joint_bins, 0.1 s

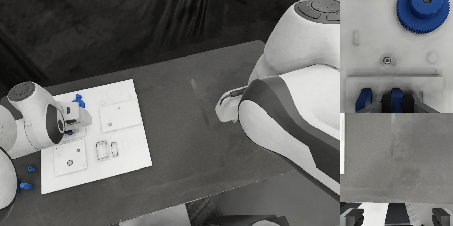R joints 1 -37 -1 -158 -1 119 46, 325 -249 316, -4 -1 -100, -1 -100 1, 77. L joints 5 35 -1 -123 1 158 51, 557 286 30, 0 0 -100, -5 -100 0, 11. Camera 167 8 790, 41 -12 -90, -30 -95 -1

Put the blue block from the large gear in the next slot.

128 128 128 128 128 128 128 254 128 128 128 128 128 129 128 82
